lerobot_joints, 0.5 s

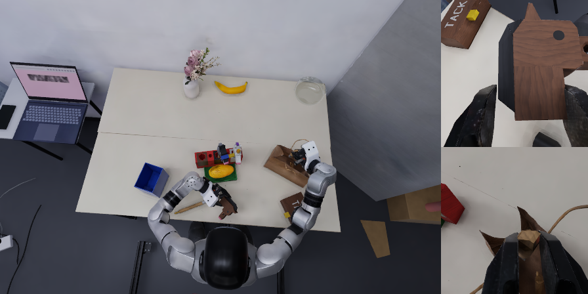R joints -68 -55 3 34 -2 58 74, 409 -257 221, 67 42 -61, 51 -86 -4, 14. L joints -47 48 -43 2 -24 -21 -74, 207 7 116, -33 -80 -50, -71 56 -43, 43. Camera 66 27 1124, 35 2 -93, 8 -100 1
{"right_j1.pos": -68.4, "right_j2.pos": -55.1, "right_j3.pos": 3.0, "right_j4.pos": 33.9, "right_j5.pos": -1.7, "right_j6.pos": 57.9, "right_j7.pos": 74.3, "right_grip.pos": 16, "left_j1.pos": -47.3, "left_j2.pos": 48.0, "left_j3.pos": -43.1, "left_j4.pos": 2.2, "left_j5.pos": -23.8, "left_j6.pos": -20.9, "left_j7.pos": -74.5, "left_grip.pos": 50}

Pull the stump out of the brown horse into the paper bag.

{"right_j1.pos": -68.4, "right_j2.pos": -55.1, "right_j3.pos": 3.1, "right_j4.pos": 33.9, "right_j5.pos": -1.5, "right_j6.pos": 57.9, "right_j7.pos": 74.2, "right_grip.pos": 51, "left_j1.pos": -47.3, "left_j2.pos": 48.0, "left_j3.pos": -43.1, "left_j4.pos": 2.2, "left_j5.pos": -23.8, "left_j6.pos": -20.9, "left_j7.pos": -74.5, "left_grip.pos": 0}
